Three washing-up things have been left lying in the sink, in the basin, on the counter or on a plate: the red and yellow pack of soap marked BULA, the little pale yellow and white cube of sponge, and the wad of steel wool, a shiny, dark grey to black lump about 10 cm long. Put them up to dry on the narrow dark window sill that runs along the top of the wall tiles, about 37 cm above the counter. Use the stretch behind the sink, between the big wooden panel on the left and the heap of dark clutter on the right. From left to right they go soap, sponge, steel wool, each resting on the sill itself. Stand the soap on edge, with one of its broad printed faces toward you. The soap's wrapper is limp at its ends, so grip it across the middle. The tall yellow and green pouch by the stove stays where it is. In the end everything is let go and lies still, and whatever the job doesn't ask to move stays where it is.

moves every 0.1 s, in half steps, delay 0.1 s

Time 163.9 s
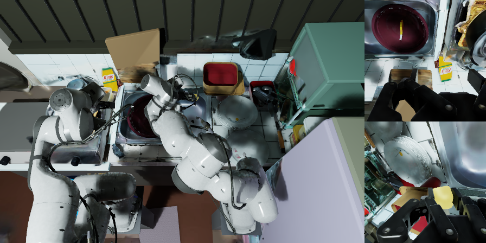C562 R510755427561575526422552534037e515669305 L406715387500587550400498503089e417675236

R528352623496460549490e631410551
R549354623497464560490e650408557
R557362619500468565490
R552370613499470568490
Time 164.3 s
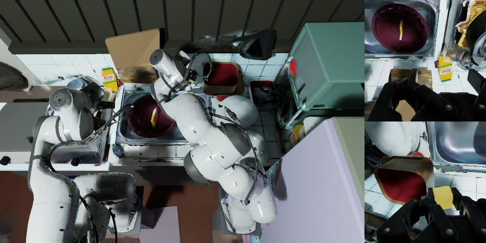C562 R512733447534587536406530517037e528661311 L406715387500587550400498503089e417675236

R543380615500472565490
R538384620501474561490
R530412619504482543490
R524442617503488526490
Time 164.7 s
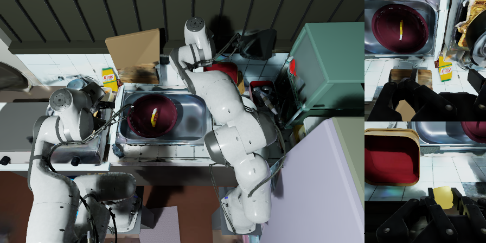C562 R517716465498592540400497502037e541656321 L406715387500587550400498503089e417675236

R517478592500496508490
R512500574
R512508551498502493490
R515506534498504493490
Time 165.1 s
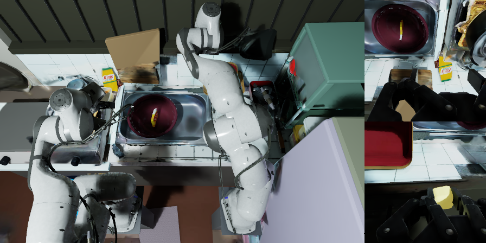C562 R517713475491591540400491498037e540660329 L406715387500587550400498503089e417675236

R522496519497504495490
R526490512
R529486508
R529486507
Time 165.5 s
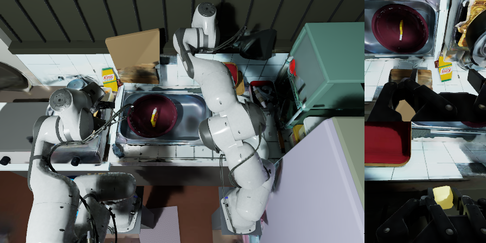C562 R515714477492591541400492498037e538662332 L406715387500587550400498503089e417675236

R529488507
R528490504
R528490504
R528490504
R528490504
R528490504
R528490504
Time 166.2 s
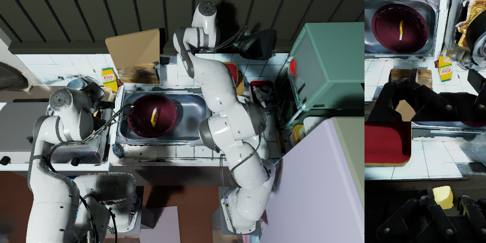C562 R516714477492591540400492499037e538662332 L406715387500587550400498503089e417675236

R526492505
R517494505
R508498502
hold
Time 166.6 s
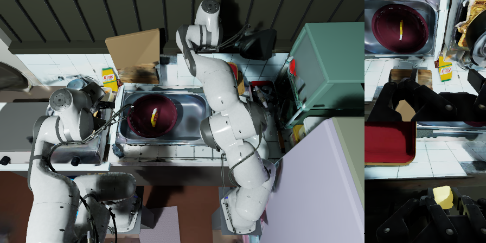C562 R519713478493592540400492500037e539663333 L406715387500587550400498503089e417675236

hold
hold
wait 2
R502502515
R502504528
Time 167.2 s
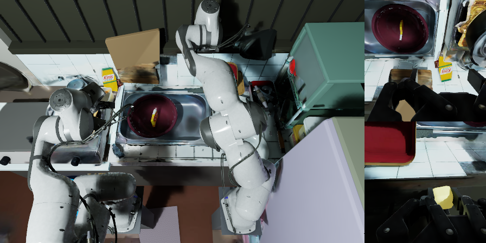C562 R519713478493592539400492500037e538663334 L406715387500587550400498503089e417675236

R504508543
R503512555
R501514559
R499516560
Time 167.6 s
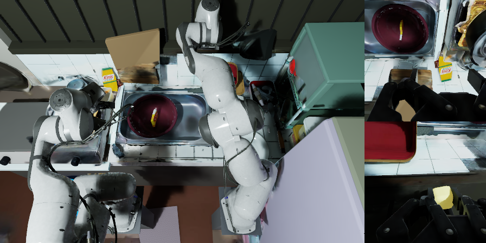C562 R520715483493592539400492501037e538667339 L406715387500587550400498503089e417675236

R497520547
R496524536
R494522521
R494516513
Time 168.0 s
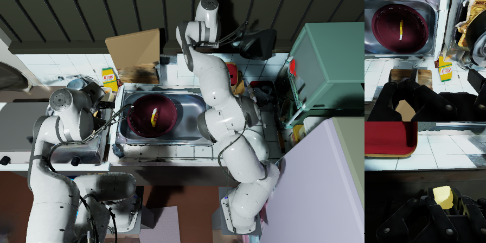C562 R520720488494592538400493501037e537672344 L406715387500587550400498503089e417675236

R493506508
R496498507
R496492507505498504490
R496490507505498504490
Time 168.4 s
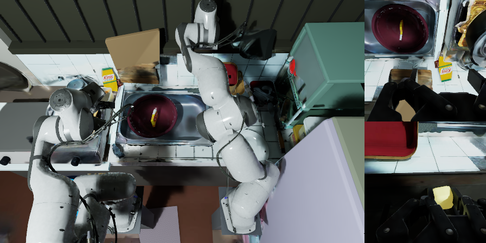C562 R520722489495593537400494501037e536673345 L406715387500587550400498503089e417675236

R496490507505500504490
R496490507505500504490
R496490507505500504490
R496490507505500504490
R496490507505500504490
R496490507505500504490
R498492508
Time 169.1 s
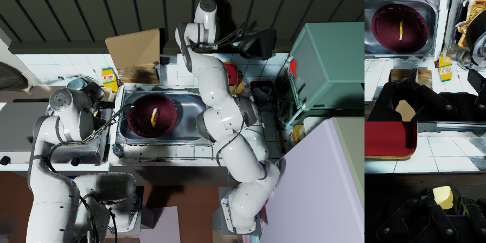C562 R520722489494592538400493500037e536673345 L406715387500587550400498503089e417675236

R499494504
R499496502
hold
hold
